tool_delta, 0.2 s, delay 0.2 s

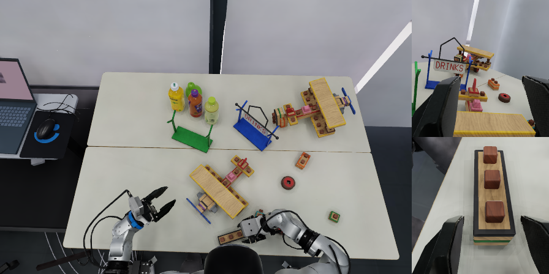R 112 1014 120, -67 72 -18, -26 0 96, 49. L -126 818 208, 79 -20 58, 54 -21 -81, 49. Camera 1048, -1 90 44, 100 2 0

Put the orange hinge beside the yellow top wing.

R499510457489502509501 L500500500500500500501
